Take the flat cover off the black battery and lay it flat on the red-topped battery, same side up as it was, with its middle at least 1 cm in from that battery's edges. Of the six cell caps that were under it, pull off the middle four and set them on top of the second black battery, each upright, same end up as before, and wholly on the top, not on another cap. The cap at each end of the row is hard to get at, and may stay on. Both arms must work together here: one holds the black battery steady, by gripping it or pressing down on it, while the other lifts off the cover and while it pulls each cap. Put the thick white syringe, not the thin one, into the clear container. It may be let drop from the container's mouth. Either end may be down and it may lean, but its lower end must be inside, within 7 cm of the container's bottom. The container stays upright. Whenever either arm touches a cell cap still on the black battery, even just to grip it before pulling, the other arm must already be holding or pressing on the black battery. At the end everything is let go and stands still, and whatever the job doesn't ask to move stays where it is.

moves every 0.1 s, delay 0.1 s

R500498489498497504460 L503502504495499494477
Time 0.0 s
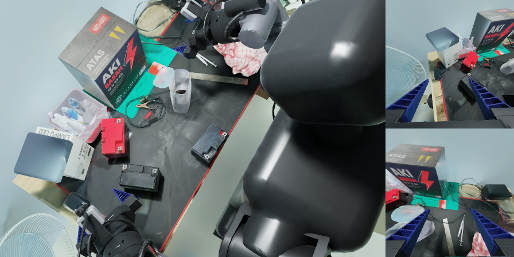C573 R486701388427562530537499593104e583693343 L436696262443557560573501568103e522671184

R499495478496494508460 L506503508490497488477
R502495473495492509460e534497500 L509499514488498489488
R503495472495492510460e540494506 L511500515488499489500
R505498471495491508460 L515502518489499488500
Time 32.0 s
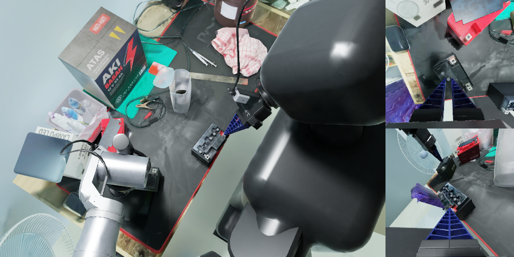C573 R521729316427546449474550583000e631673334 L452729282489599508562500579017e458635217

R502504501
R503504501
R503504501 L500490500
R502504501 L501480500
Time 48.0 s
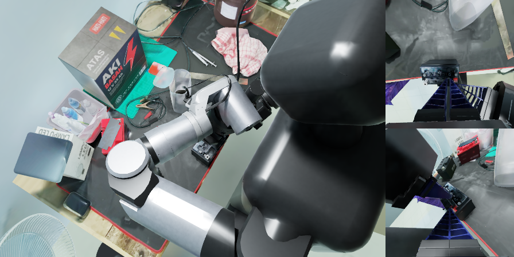C573 R521729316427546449474550582000e631672334 L512725315489599509561500579008e467645271

R508496504 L474495482
R512488508 L475498481
R510484516501502496500 L475500481
R506485522501504494500 L475500481
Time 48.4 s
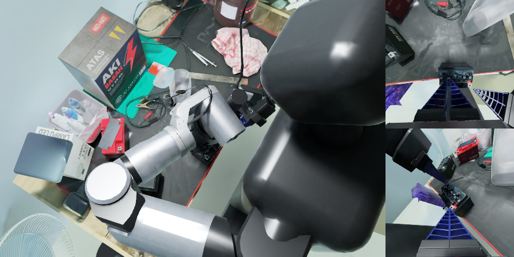C573 R525726319428548451478551583000e633670336 L501724308489599509561500579008e460641259

R499492528503507491515 L474500480
R494501533504509487515 L474500480e492499465
R490501534504508488510 L474500481e494500465
R489501534505508488500 L474499481
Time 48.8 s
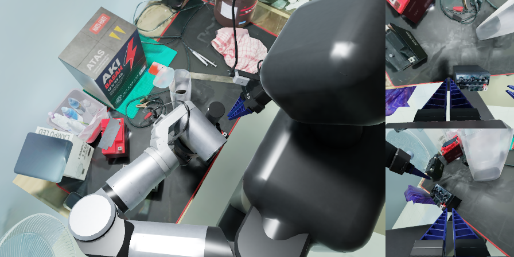C573 R523725332432562461497551586014e630672342 L490724299489599508562500579008e456639246

R489502534505509488500 L474499481
R489501533504509488500 L474499481
R490502534504509487500 L474499481
R489502535505509488500 L474499481
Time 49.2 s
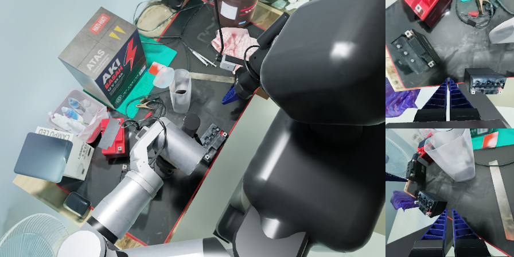C573 R519726346442577474519544588014e620678351 L479724291489599509562500579008e455635232

R489502535504509488500 L474500481
R490502534504509487500 L473500481e505495471
R490502535504509487500 L474501482e505497473
R489503534504509487500 L475503482
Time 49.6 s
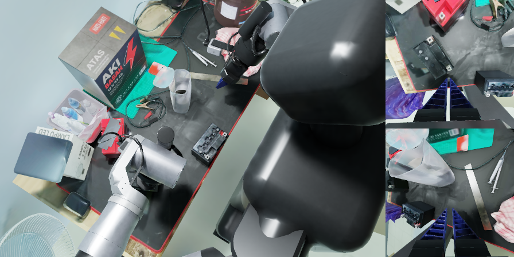C573 R516728358453587485537535586014e607681361 L470724284489599509562500578008e456633222

R490503535504509486500 L484509489
R490503534504509487500e464485536 L492514495
R490503535504510487500e466479536 L498513498
R492503534504509486500 L499510499
